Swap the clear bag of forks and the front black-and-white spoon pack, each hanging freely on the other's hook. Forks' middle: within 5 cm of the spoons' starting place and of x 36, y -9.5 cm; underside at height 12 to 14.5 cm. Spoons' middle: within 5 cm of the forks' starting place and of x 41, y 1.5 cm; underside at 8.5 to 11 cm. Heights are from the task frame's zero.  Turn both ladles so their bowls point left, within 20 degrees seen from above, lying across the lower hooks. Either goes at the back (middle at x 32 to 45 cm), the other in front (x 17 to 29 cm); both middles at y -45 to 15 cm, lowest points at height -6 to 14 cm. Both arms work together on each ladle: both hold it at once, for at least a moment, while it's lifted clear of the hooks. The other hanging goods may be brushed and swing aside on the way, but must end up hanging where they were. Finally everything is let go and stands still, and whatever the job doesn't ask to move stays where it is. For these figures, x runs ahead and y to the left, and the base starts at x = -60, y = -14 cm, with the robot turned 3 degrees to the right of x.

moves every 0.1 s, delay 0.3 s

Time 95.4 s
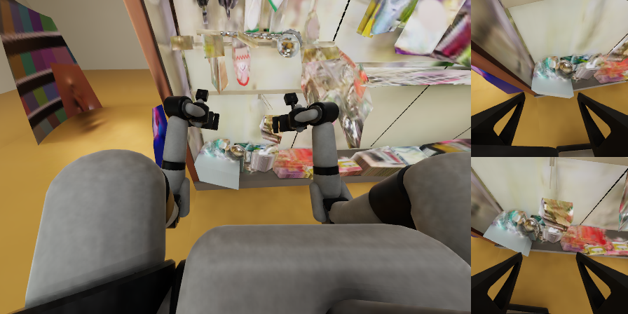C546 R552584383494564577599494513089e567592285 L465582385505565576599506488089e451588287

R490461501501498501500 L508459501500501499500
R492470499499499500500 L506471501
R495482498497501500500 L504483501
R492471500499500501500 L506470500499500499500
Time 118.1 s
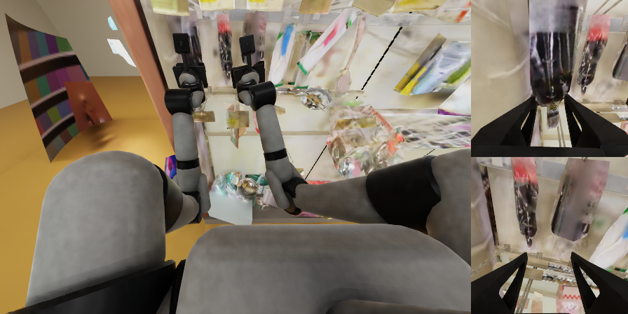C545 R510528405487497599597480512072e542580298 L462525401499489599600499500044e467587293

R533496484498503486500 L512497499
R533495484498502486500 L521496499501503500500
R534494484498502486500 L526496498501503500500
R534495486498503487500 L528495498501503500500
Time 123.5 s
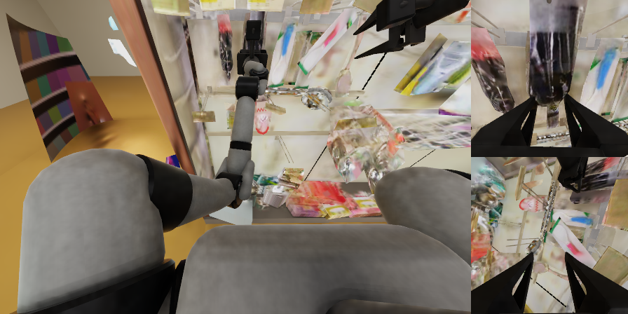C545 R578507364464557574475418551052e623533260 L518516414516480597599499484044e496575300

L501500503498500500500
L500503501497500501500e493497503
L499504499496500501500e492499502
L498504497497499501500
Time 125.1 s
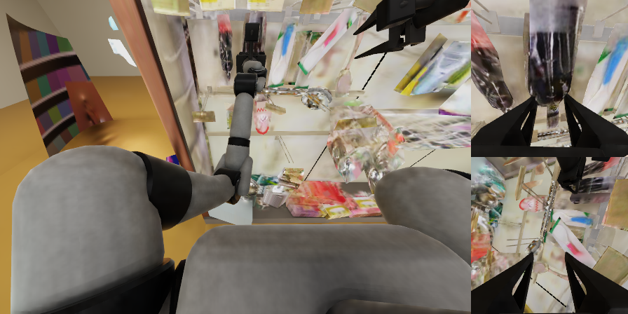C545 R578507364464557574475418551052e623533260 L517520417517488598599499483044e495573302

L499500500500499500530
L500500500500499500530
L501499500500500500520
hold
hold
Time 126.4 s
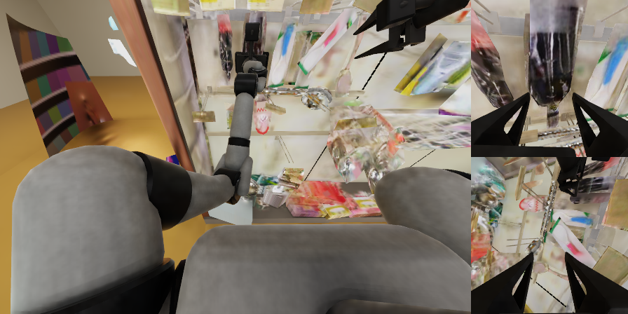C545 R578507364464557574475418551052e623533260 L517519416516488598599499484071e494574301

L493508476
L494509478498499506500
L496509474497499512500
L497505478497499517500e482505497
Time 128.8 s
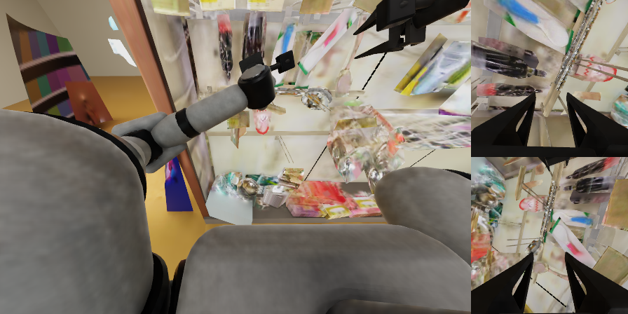C545 R578507364464557574475418551052e623533260 L518530387515527595534589469051e446542305

L500500499499505519500
L499501499499504516500
L499499500500503513500
L498497501500501507500
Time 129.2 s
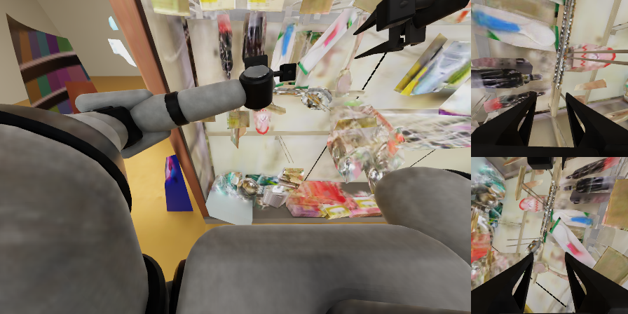C545 R578507364464557574475418551052e623533260 L519533386514535593504593464049e443527303

L499497501e501489498
L499498502
L499498501
L499498501
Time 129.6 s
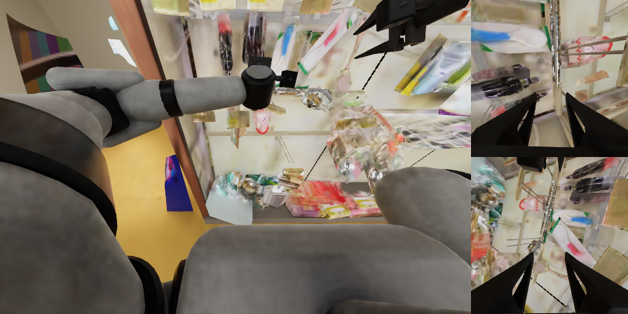C545 R578507364464557574475418551052e623533260 L519533385513537592493593463049e442520301

hold
L499503508501501499500
L499508515501502498500
L497517524501502497500
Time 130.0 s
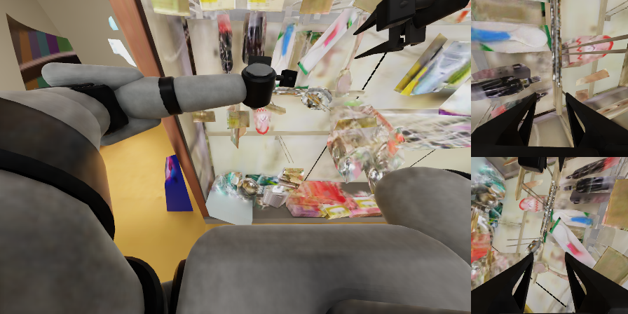C545 R578507364464557574475418551052e623533260 L519533386513537592493593463049e442520301

L497520530501502496500
L499518527501502496500
L500519526501503496500
L502517529502503496500
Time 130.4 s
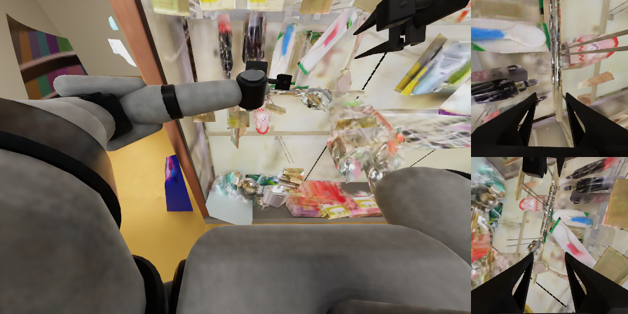C545 R578507364464557574475418551052e623533260 L518538394516535592494594465049e442525302

L499517527501502496500
L503516525500502497500
L503514525
L500510519
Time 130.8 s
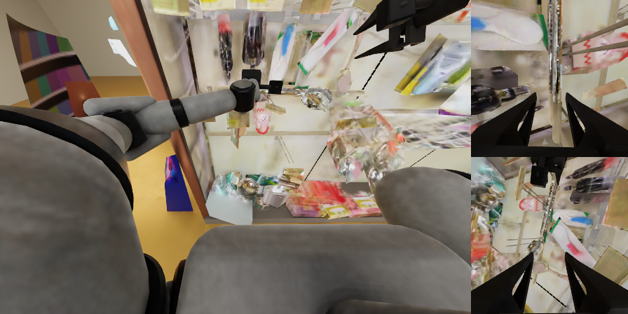C545 R578507364464557574475418551052e623533260 L519545405522532592497595468049e444533304

L506504513
L509501513
L506501514
L504502511
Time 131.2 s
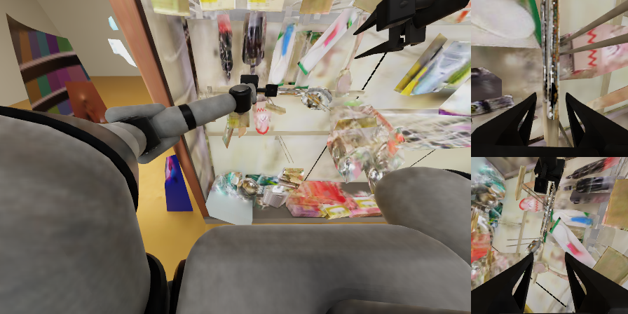C545 R578507364464557574475418551052e623533260 L519550413522533592497594467049e448536306

L504501507
L503499506
L503499507
L503498508
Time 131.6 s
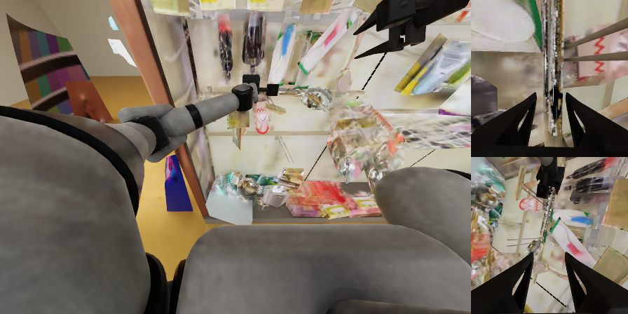C545 R578507364464557574475418551052e623533260 L520551417522533592497594467049e452537308

L504498508
L504498506
L502498503500500499460
L502497501501500499460
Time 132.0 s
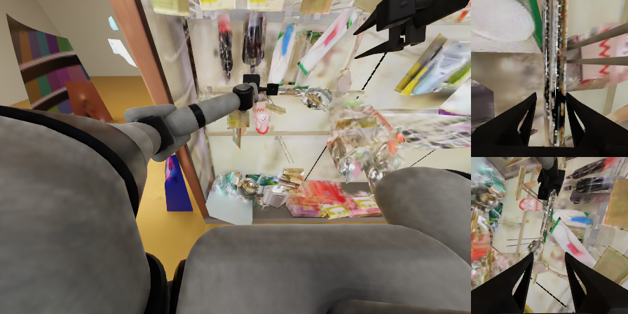C545 R578507364464557574475418551052e623533260 L520551419522533592497594467049e454538309

L501497501501500499465
L501498500500500499481
L501498500500500499481
L501498500500500499481
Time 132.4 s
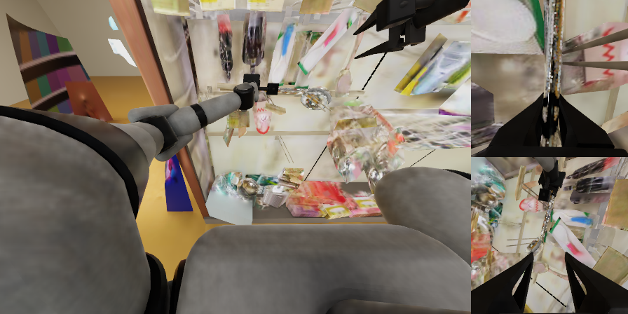C545 R578507364464557574475418551052e623533260 L521551421522532592497595468020e455538309

L501498500
L501498500
L501498500
L501498500
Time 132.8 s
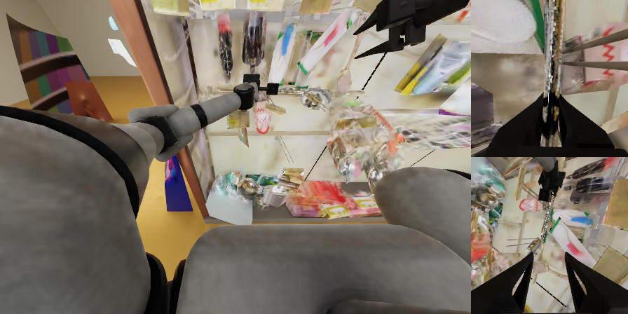C545 R578507364464557574475418551052e623533260 L521551421522532592498595468020e455538309

L501498500
hold
hold
hold
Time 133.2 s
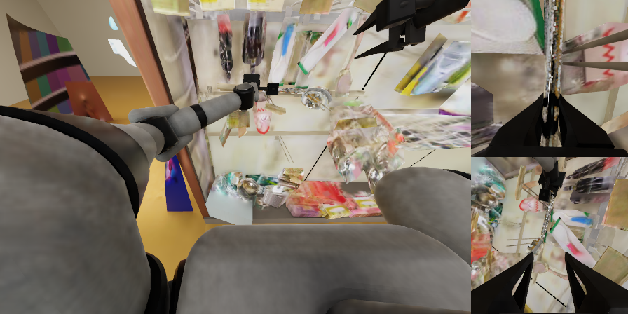C545 R578507364464557574475418551052e623533260 L521551421522532592498595468020e455538309

hold
hold
hold
hold
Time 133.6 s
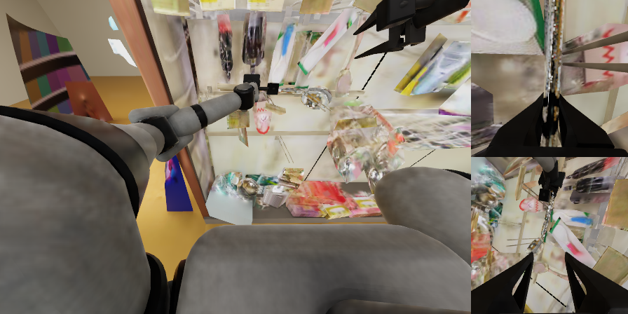C545 R578507364464557574475418551052e623533260 L521551421523532592498595468020e455538309

hold
hold
hold
hold
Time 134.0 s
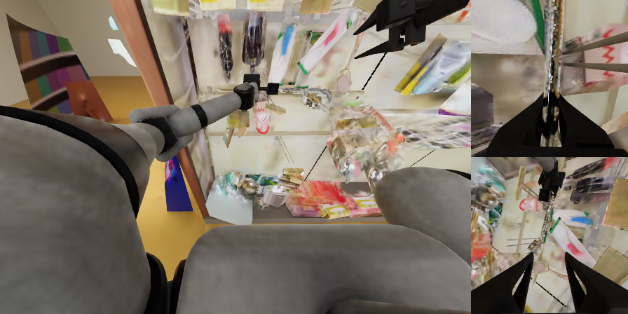C545 R578507364464557574475418551052e623533260 L521551421523532592498595468020e455538309

hold
hold
hold
hold
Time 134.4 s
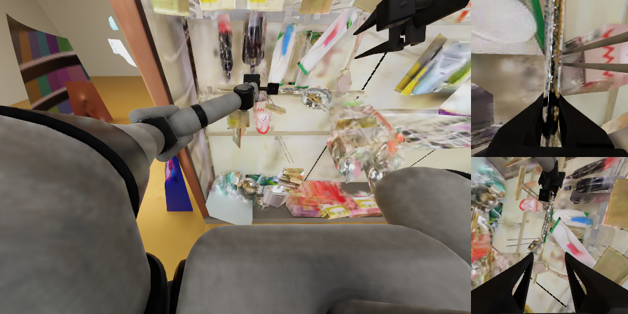C545 R578507364464557574475418551052e623533260 L521551421523532592498595468020e455538309

hold
hold
hold
hold
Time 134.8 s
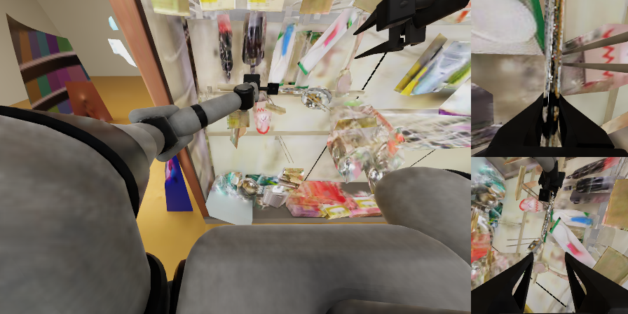C545 R578507364464557574475418551052e623533260 L521551421523532592498595468020e455538309

hold
hold
hold
hold
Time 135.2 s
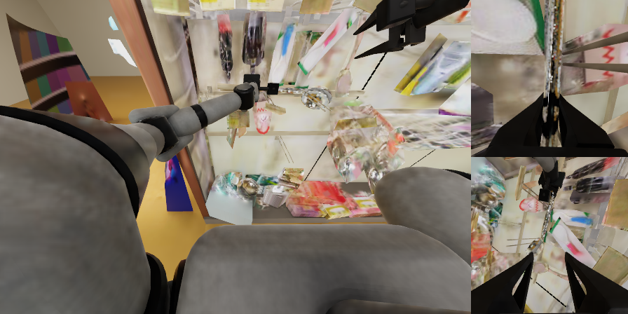C545 R578507364464557574475418551052e623533260 L521551421523532592498595468020e455538309

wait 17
L503497497500499498490
L506495494500497495490
L510492491500496493490
L513491490500497493490
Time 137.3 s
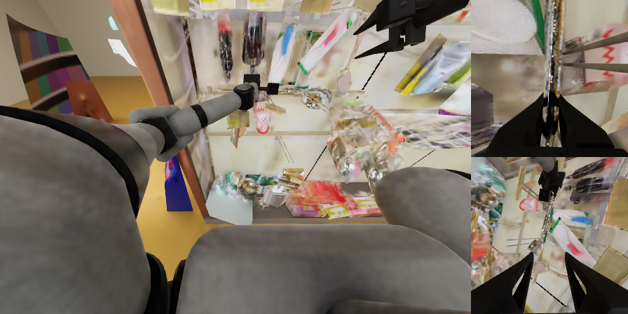C545 R578507364464557574475418551052e623533260 L521551421522532592498595468020e455539309

L515490490500499493490
L516489491501500493490
L516489492501504494490
L516490492500507495490
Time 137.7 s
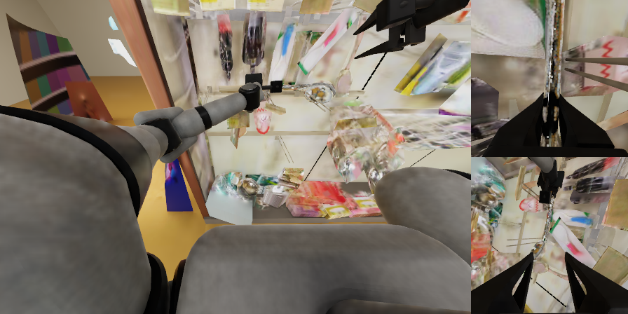C545 R578507364464557574475418551052e623533260 L524549418520530593508594467020e457540310

L512494493499509498490
L506496495498509501490
L502499496498508503490
L500500497498507505490
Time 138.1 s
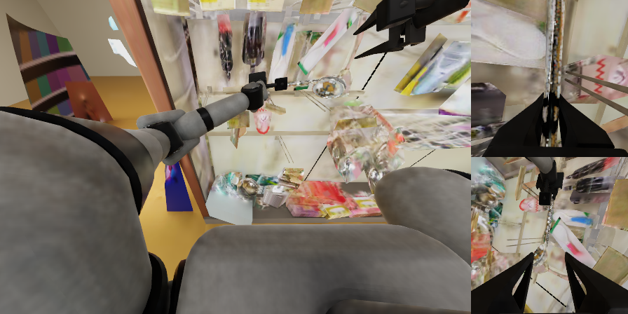C545 R578507364464557574475418551052e623533260 L528547415526529592512593467021e457542310

L500501497499504506490
L500501497500502507490
L499502498500501508490
L499502499500501508490
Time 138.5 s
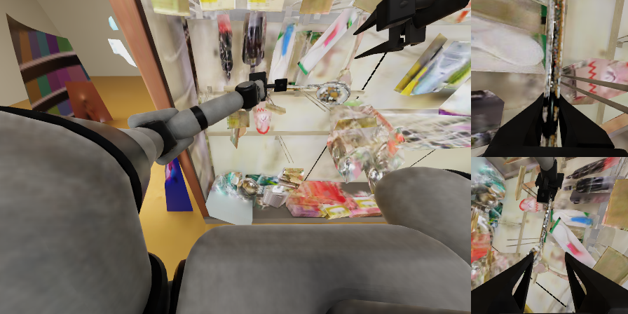C545 R578507364464557574475418551052e623533260 L529549414534534588504593463021e454540309

L498501499501500508490
L497501500501500508490
L497500501500500505490
L497498501
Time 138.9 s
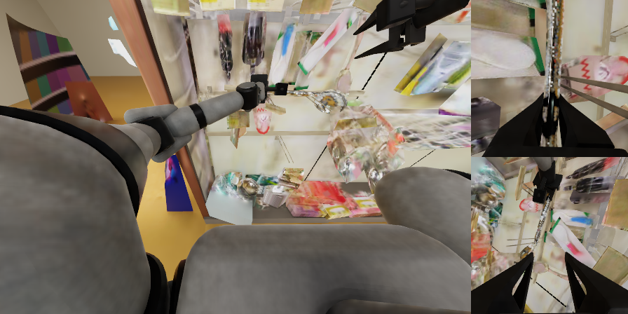C545 R578507364464557574475418551052e623533260 L530551413533537587497593462020e454538309

L497499501500499502530
L497500501500499502530
L497499501500499502527
L498498501501500501507
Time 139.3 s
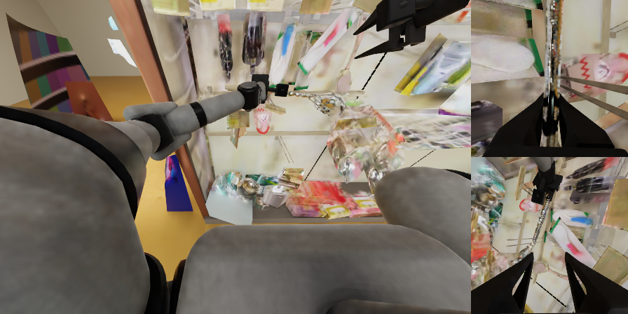C545 R578507364464557574475418551052e623533260 L530551413532537587493593463021e454537309

hold
hold
hold
L498498495
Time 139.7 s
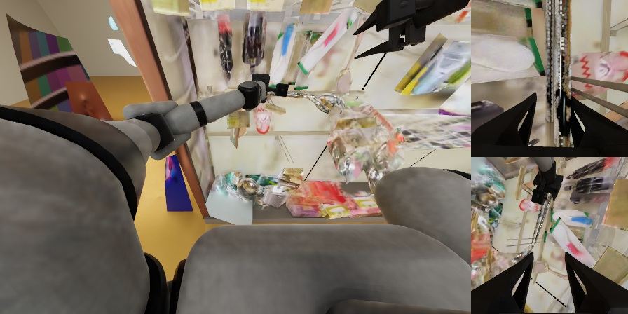C545 R578507364464557574475418551052e623533260 L530550413531538587492593463049e454536309

L496496492
L496495491
L497497495
L497496495
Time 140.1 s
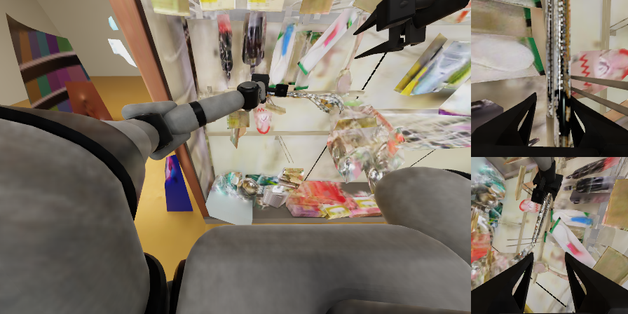C545 R578507364464557574475418551052e623533260 L530550411531537587491593464049e453536308

L497495494
L498494493
L497493493
L498494495
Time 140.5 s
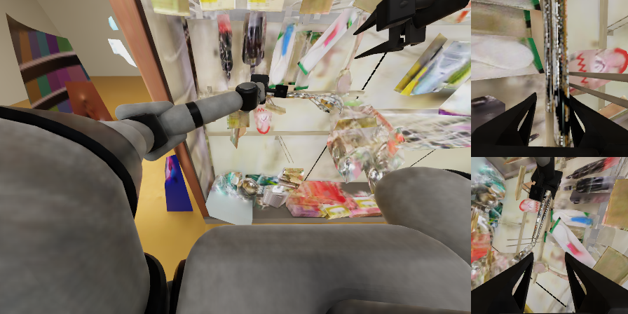C545 R578507364464557574475418551052e623533260 L529550410531538587491593463049e451536308

L498496497500499500460
L499497499500499500460
L500496499500500500464
L501495499500500499482
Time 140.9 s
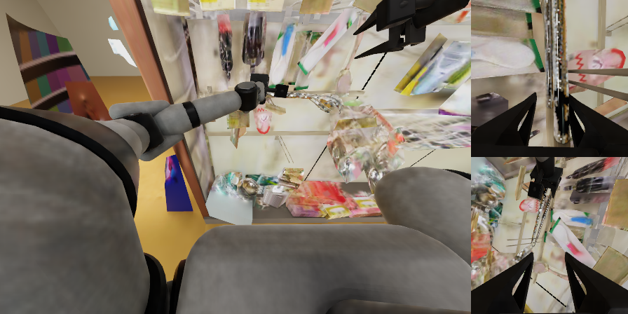C545 R578507364464557574475418551052e623533260 L528549408531538587491593463036e449535307

L501495499500500499482
L501495499500500500482
L501495500
L501496500
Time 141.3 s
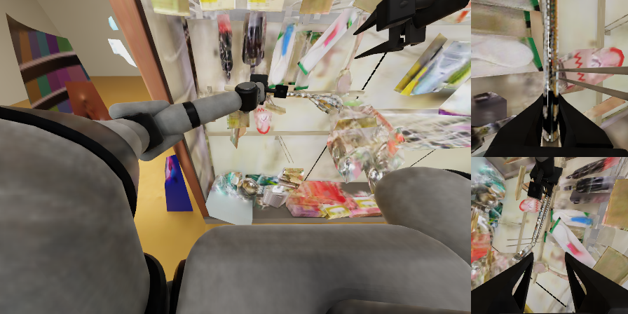C545 R578507364464557574475418551052e623533260 L528550407530538587491592463019e449535307

L501497500
L501498500
L501498500
L500498500
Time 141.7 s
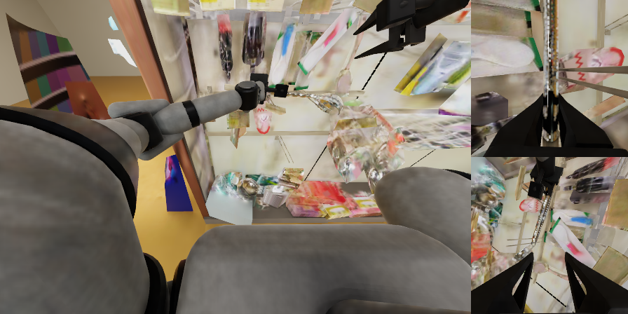C545 R578507364464557574475418551052e623533260 L528549407530538587491592463019e449534307

L500498500
L500498500
L500498500
L500498500
L500498500
L501498500
L501498500
R497498498501496501500 L501493499500504501490
R493497496502492502500 L501489499499506502490
R491496494502489504500 L501485498499508503490
R490496494503488505500 L502485497498508503490
R490495493504487505500 L503485492498509502490
R489494493504486505500 L503483489498509501490
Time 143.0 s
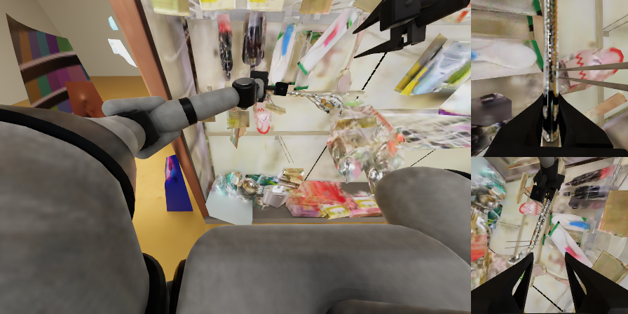C545 R575506362457555571471417547052e623534260 L528545407535539585487592463019e447532306

R490494494503487505500 L504482479500507497490
R491494494503489505500 L503482472500506494490
R494494495503492504500 L503488476500504495490
R494495495503492504500 L496493477501506495490
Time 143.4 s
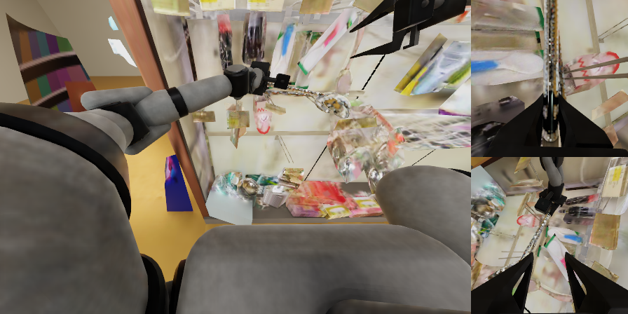C545 R571506360442550564468414539052e623536260 L530539403543541580482591463019e444529304

R493495495502491504500 L491495472501509495490
R493495496502492504500 L491495474501510496490
R492494495503490504500 L489499477501511497490
R490494493504488504500 L489498474502514496490
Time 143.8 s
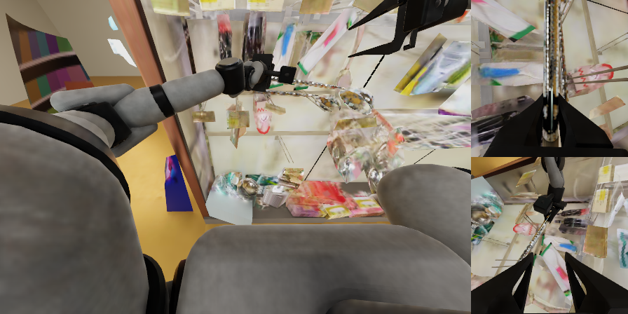C545 R568505357432546558468411532052e623536261 L531532392554535577486593467019e437528300

R490494493503487504500 L491501475502517497490
R489493492504487504500 L491503483501517498490
R489493493504487504500 L493505488501517499490
R489492492504487505500 L493505491501516500490
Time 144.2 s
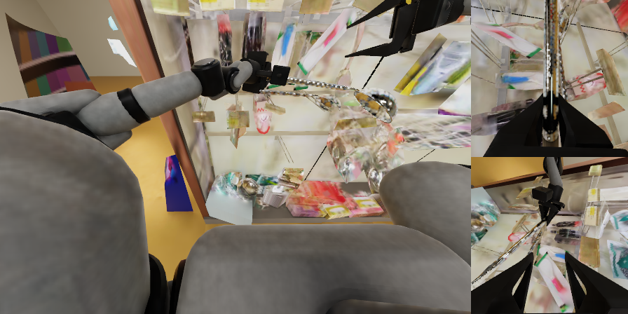C545 R564504355422540547468408524052e623534262 L529529381569529566485596474019e428528293

R489491492504487504500e496482509 L494505492501516500490
R488488491505487504500e495500516 L496505491501517500490
R486490491506487504500 L497505491500517499490
R485495492505486504500 L500505489499518499490
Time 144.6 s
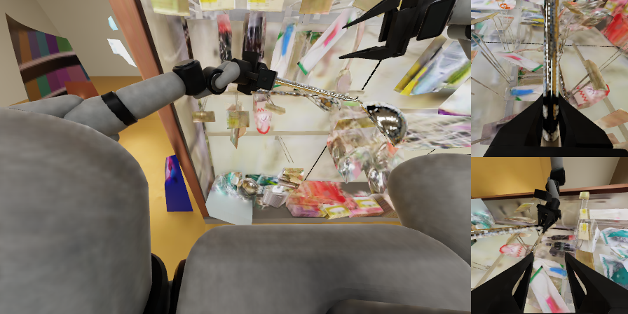C545 R560504352411533533471406516052e622527264 L528528374584525548480597483019e425530290

R479510497504486503500 L501504489499518499490
R474518500504486504500 L502504490500518499490e515515516
R481514500503491502500 L502504494499511499490e511512511
R483515502502493502500 L503504495498509498490
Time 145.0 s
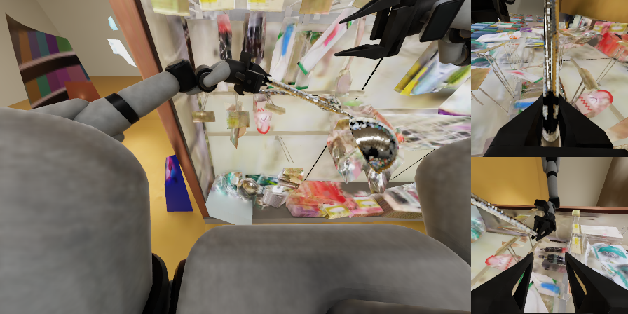C545 R554503349405527518473404505052e620530271 L527528370593524527477597492019e427532293

R481519503503493501500 L502505493498511499490
R476526503502491502500 L502503493499512499490
R484519503500494501500 L503500495499507499490
R487513503501495501500 L503498495499507499490
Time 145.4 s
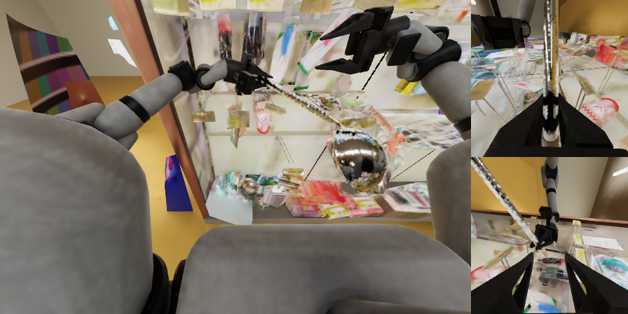C545 R547510349403523506476403498052e615539280 L527528367597523511477597497019e431536297

R488514503502495500500 L501500494499509499490
R486514502502494501500 L501501495499509499490
R488513502501495500500 L502500496499507499490
R490510502501497500500 L502500496500506499490
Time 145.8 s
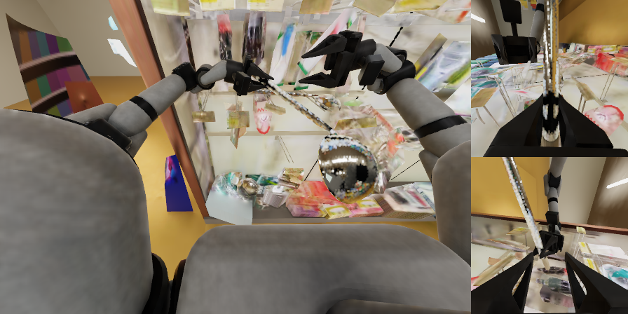C545 R540517350402522498478403494052e611545286 L528528364597523499477597500019e435536300

R494505501 L502501497499504500490
R495505500501498500500 L501502497499504500490
R495506501 L501501497499504500490
R494507501500498500500e492509506 L502503496499505499490
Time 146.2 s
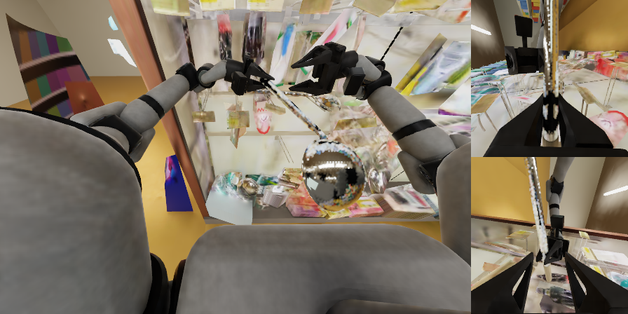C545 R536522351402521493480402492052e607548289 L528528363597522491478598502019e439536303

R494506501500498500500e492508506 L502503496499505499490
R495506501500498501500 L501503496499505500490
R497505502 L501502497499504500490
R498503501 L501501498
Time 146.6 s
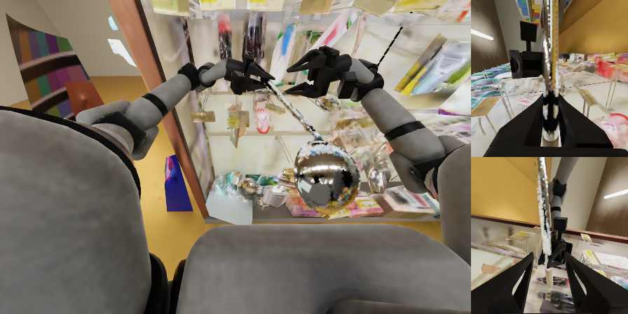C545 R534524351403522490479403490052e605550291 L528528362597522486479598504019e442535304

R499503501 L501503499
R500502501 L500504500
R500502501 L500504500
R500502500 L500503499
